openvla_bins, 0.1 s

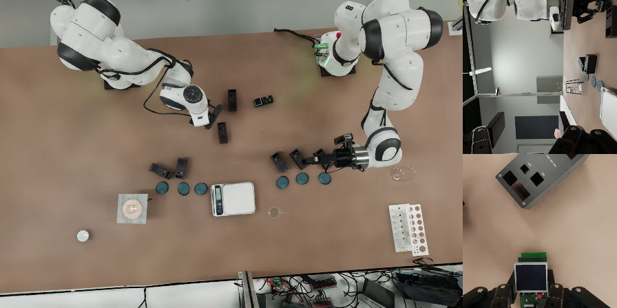R -143 -182 1530, -1 10 99, -53 85 -9, 39. L 287 28 1242, -100 9 -1, 0 11 99, 68. Camera 1525, 0 -11 -99

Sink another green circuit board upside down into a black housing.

128 128 128 128 128 128 0 128 128 128 128 128 128 199
